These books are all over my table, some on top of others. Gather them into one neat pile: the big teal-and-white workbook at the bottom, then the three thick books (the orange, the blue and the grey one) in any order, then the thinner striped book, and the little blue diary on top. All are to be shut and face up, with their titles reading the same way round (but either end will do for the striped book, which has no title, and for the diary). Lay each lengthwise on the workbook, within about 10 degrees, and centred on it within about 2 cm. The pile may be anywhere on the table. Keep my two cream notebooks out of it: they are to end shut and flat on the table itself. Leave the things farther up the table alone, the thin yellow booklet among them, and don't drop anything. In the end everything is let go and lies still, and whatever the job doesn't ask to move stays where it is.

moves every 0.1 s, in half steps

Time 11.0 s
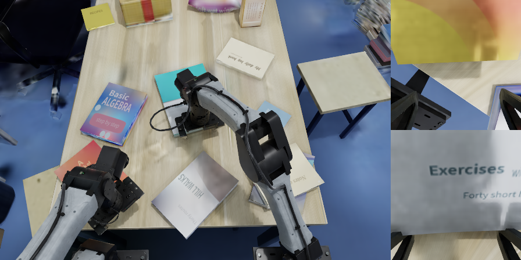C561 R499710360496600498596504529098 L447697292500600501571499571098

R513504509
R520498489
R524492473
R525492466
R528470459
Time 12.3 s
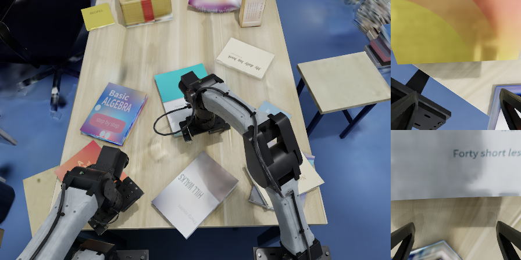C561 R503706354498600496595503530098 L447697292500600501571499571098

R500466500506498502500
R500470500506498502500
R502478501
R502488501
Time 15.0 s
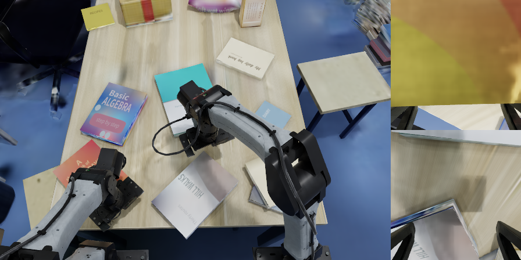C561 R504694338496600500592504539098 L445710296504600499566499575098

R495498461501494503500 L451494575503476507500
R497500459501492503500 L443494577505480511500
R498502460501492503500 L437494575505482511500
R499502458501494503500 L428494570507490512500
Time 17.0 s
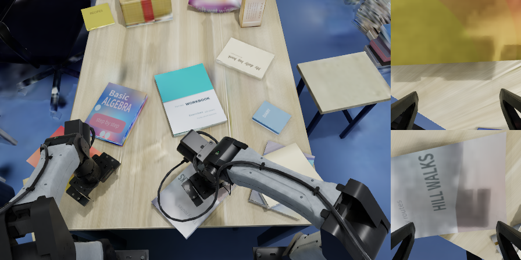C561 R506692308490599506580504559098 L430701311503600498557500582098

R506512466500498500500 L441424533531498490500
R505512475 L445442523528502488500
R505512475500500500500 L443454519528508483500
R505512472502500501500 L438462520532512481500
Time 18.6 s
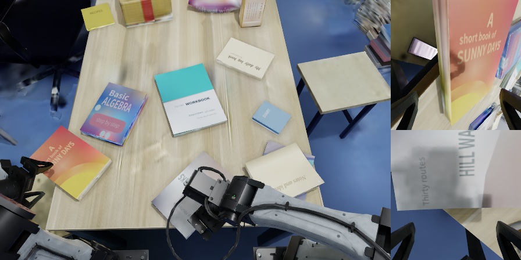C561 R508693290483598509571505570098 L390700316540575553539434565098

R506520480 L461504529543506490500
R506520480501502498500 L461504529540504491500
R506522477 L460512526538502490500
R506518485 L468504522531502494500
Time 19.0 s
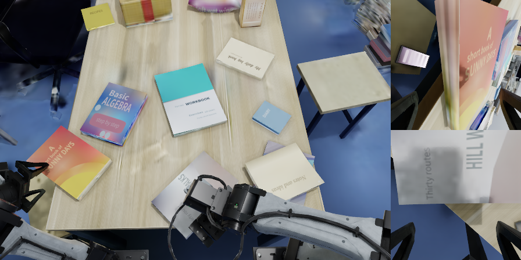C561 R508694287483598510570505571098 L386704319545564562535423554098

R505518489499502497500 L472500520528500495500
R505518489 L472498520527500496500
R503518488501500498500 L475502515523498494500
R503518488 L478504514522498493500
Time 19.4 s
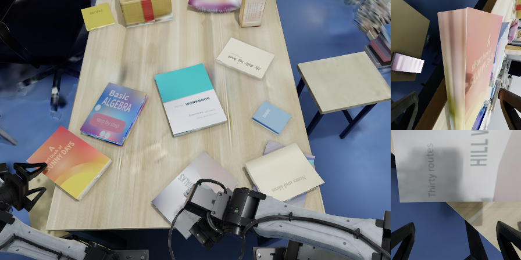C561 R508695285482598511569505572098 L384706320548557567532418547098

R505518489 L477502513521498495500
R505518489 L475502512521496495500
R505518489499502497500 L476502510521496495500
R505516493 L479498510517496497500
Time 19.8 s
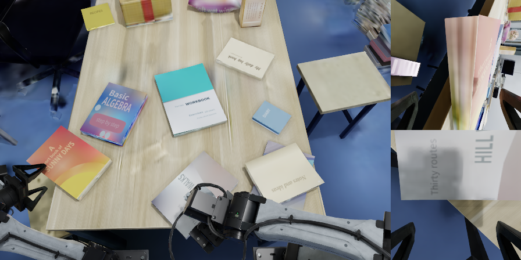C561 R508696284482598511568505573098 L383708321549551571529414542098

R505516496 L480494511513498499500
R504514498 L482490509512498501500
R505514496 L483492508510498500500
R505514496 L486494507508498498500
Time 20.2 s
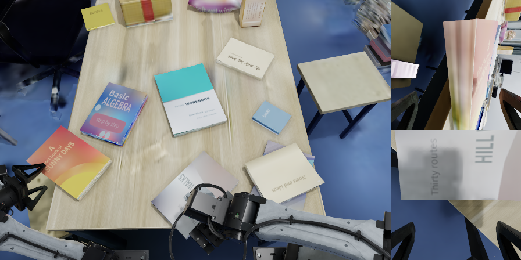C561 R508696284482598511568504573098 L383708322549549572528413540098

R505514496 L484494506507498500500
R504512498 L487494505506498502500
R503508499 L491496503
R503506499
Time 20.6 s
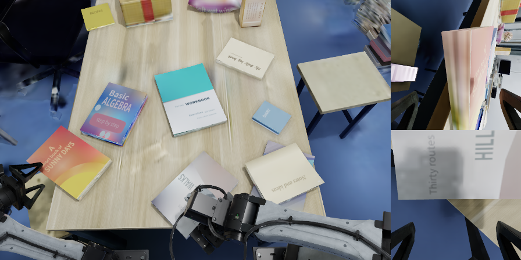C561 R508697284482598511569504572098 L381707322549547574529412537098

R503504499
R501504498
hold
hold
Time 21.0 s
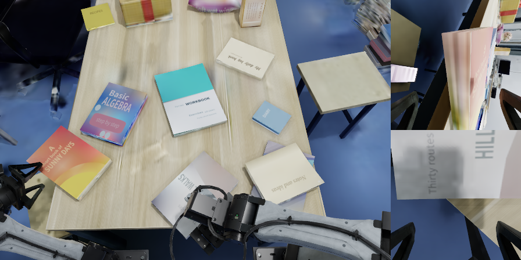C561 R509697283483598511570504572098 L381707322549547574529412537098

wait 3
L519498508
L539498517498498499500
L552498533
L560486551497498493500
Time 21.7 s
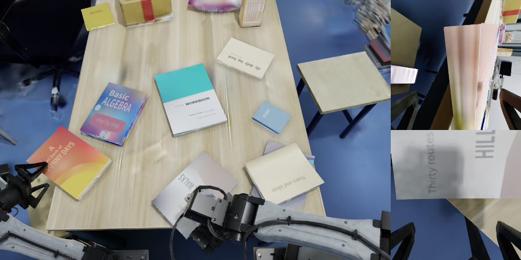C561 R509697283483598511569504572098 L383710324547547574529412538098

L550480554
L546482543498498492500
L535458524497496491460
L528430512497498493460
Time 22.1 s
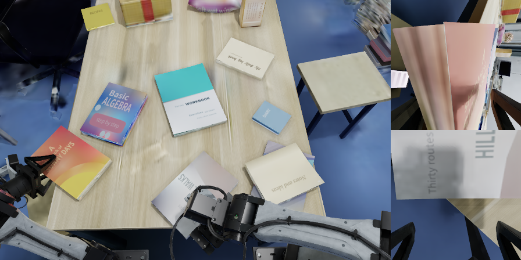C561 R509697283483598511569504572098 L388709331548547574528412538077

L517422507499498497460
L513424506503500499460
L510432514506500502460
L506440516504500505464
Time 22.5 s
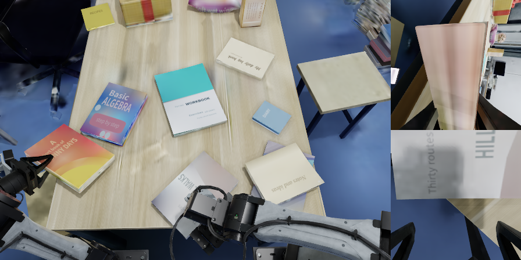C561 R509697283483598511569504572098 L391699332549544575524410537032

L503460509498500506467
L499470504497500508469
L498468503497500508470
L498462503497500508470
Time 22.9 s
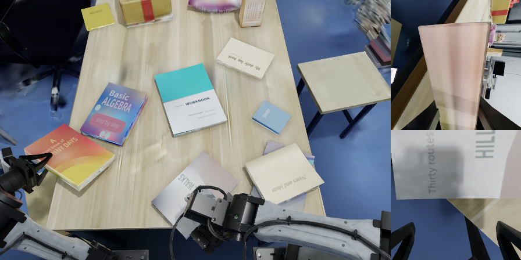C561 R509697283483598511569504572098 L391697332549545575525411538030

L499436504499500509470
L501412506500500507490
L502392508505500506490
L498376513511498505490
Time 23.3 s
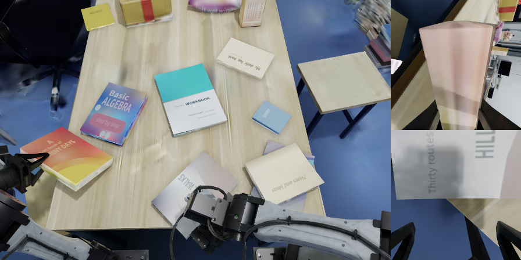C561 R509697283483598511569504572098 L391691329550552569526415545030

L521362541530502501490
L543354565544508499490
L564372580543514493490
L578388585537518489490
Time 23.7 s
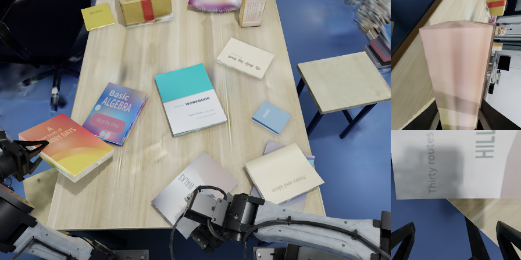C561 R509697283483598511569504572098 L396681336554548569531413537030

L577402579531516490490
L575412578527516492490
L577416575524516492490
L580418571522516489490
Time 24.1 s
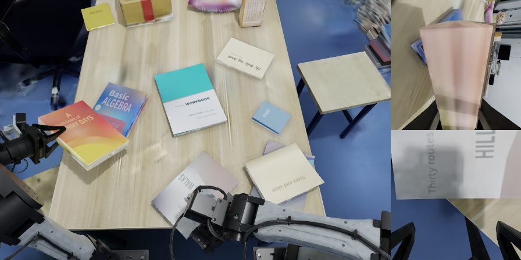C561 R509697283483598511569504572098 L406680346561547564535412532030

L582420571522516489490
L584422569522518486490
L584424565520518485490
L587430564520520482490
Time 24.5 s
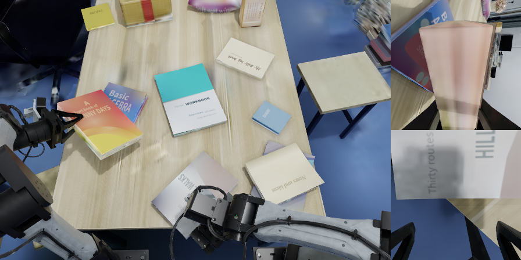C561 R509697283483598511569504572098 L417679356566547559539412526030

L587438564520520482490
L588444562517520478490
L591448558514520476490
L594446557514520476490
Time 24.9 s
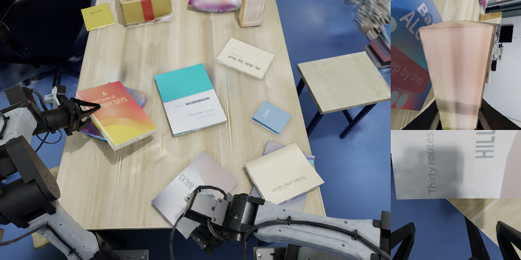C561 R509697283483598511569504572098 L428680365571545554541411521030

L594442554514520476490
L597438554512522475490
L598438552512522475490
L596438551512522475490
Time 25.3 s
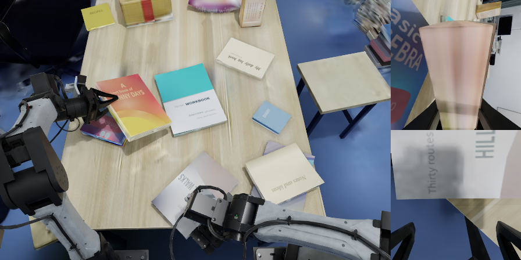C561 R509697283483598511569504572098 L440681373576543548540410517030

L598440548510520475490
L598440548508520474490
L598440545508520474490
L599444543505522475490
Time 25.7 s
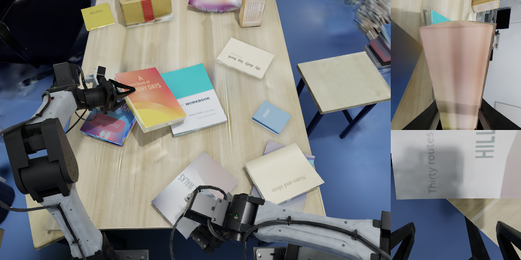C561 R509697283483598511569504572098 L452683382581541543538409514030

L598446540505522475490
L597446542505522475490
L597450539507520476490
L598452538506520477490
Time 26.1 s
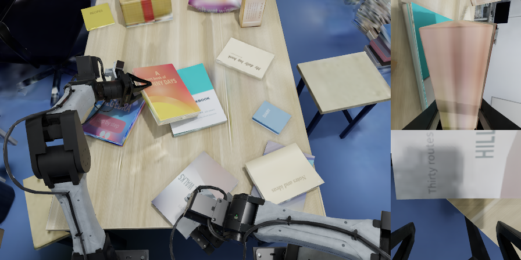C561 R509697283483598511569504572098 L463686390584538538536408514030

L592452531505520479490
L573446521505518482490
L564444517508514484490
L555442518511512483490
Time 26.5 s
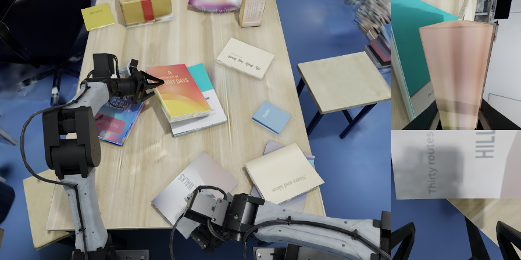C561 R509697283483598511569504572098 L472689394587537534534407515030

L555442518512512486490
L554446513509512487490
L551444511511512488490
L546442510511512488490
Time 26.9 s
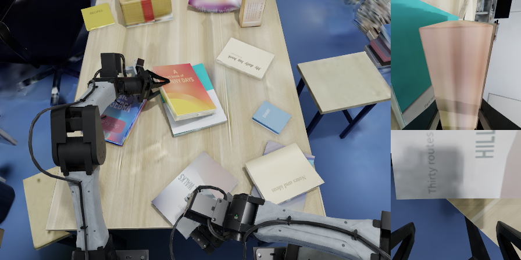C561 R509697283483598511569504572098 L476692396587537533534407516030

L541438511512510489490
L539436510513510487490
L542436509513512487490
L543438508512512489490
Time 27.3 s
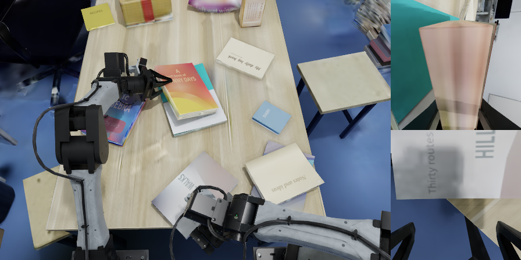C561 R509697283483598511569504572098 L478693397587537533534407515030

L538436504512512489490
L533434501512512489490
L529430500513510487490
L529432500512510486490
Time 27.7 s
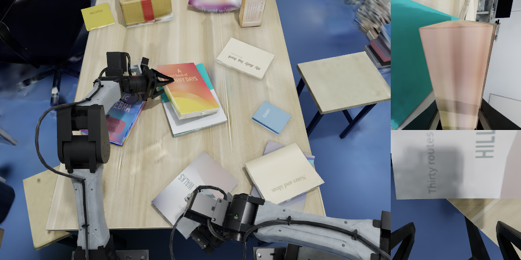C561 R509697283483598511569504572098 L479693398587537533534407515030

L528432498511510488490
L529434496511512488490
L527436496512512489490
L521442497510510490490
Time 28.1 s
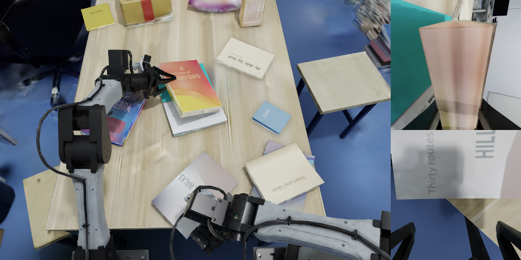C561 R509697283483598511569504572098 L481691398588535532533406513030

L511454495508506491490
L504466498506502495490
L498474499
L497480498
